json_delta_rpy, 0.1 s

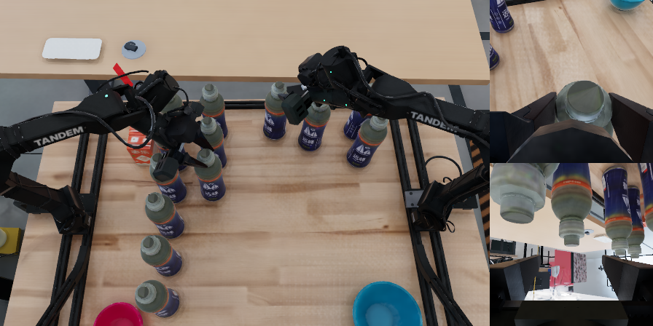R 260 -104 261, 56 61 -56, -74 67 0, 76. L 89 101 234, -25 -73 -63, -95 32 0, 39. Camera -293 4 1018, 42 1 -91, -1 -100 -1

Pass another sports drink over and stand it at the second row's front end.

{"right": {"position": {"x": 2.6, "y": 3.3, "z": -4.8}, "rotation": {"roll": 0.0, "pitch": 0.2, "yaw": 0.1}, "grip": 0.78}, "left": {"position": {"x": -0.3, "y": 0.0, "z": -5.4}, "grip": 0.00}}
